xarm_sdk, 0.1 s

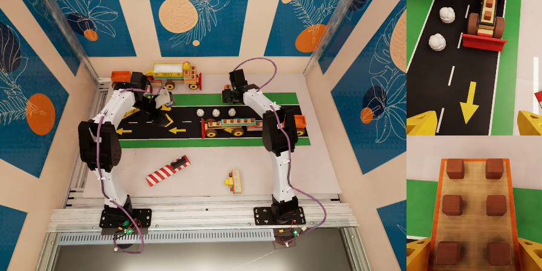R 560 -159 70, 60 5 -80, 9 -100 0, 63. L 397 139 149, 9 -68 -73, -98 -18 5, 64. Camera -166 -1 943, 50 -1 -87, -1 -100 0
right.set_servo_cartesian([560.3, -158.8, 69.6, -179.9, -37.0, 5.0])
right.set_gripper_position(576)
left.set_servo_cartesian([397.5, 139.1, 149.4, 176.0, -43.1, -76.9])
left.set_gripper_position(588)

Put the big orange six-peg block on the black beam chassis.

right.set_servo_cartesian([535.4, -140.5, 115.0, -179.8, -41.4, 2.9])
right.set_gripper_position(199)
left.set_servo_cartesian([396.2, 142.1, 161.4, 179.9, -43.8, -79.5])
left.set_gripper_position(598)
